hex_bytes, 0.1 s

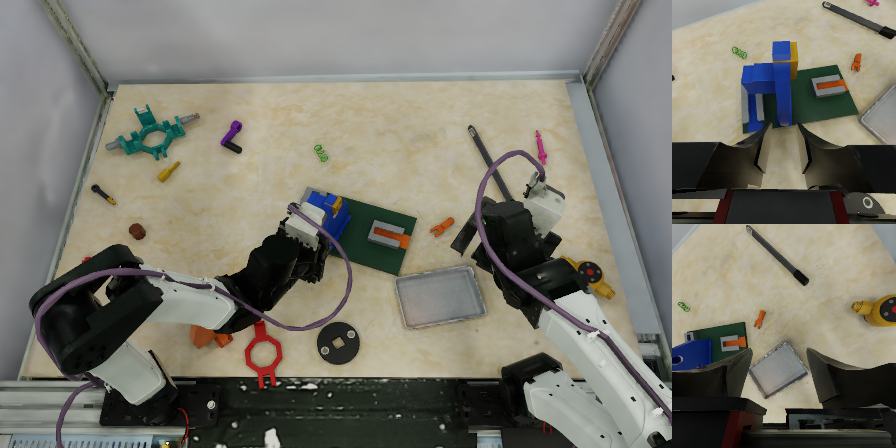R 234 828 412, 17 66 73, 87 25 -43, 86. L -68 888 453, 46 37 81, 87 1 -50, 39. Camera 953, -3 87 49, 100 4 0

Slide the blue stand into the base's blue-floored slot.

8008008008008008000008068048358048057F5894
